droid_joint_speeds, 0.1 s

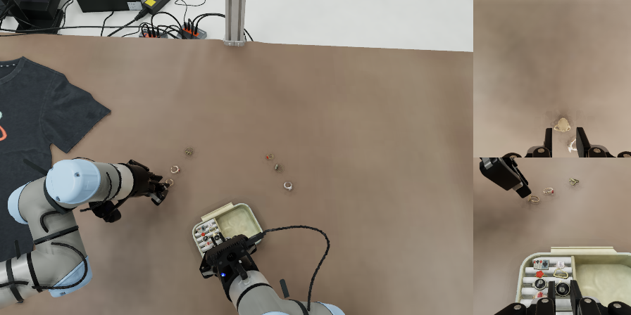R joints 7 -60 92 -47 56 48, 337 -2 60, 62 35 -71, 49 -87 0, 18. L joints -32 -116 -87 -133 -98 152, 483 156 38, 30 -30 -91, 72 70 0, 27. Camera 211 -28 844, 40 -1 -92, 3 -100 3

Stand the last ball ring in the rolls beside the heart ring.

[0.00, 0.00, -0.02, 0.03, 0.00, 0.00, 1.00, 0.00, 0.00, 0.00, 0.00, 0.00, 0.00, 0.70]
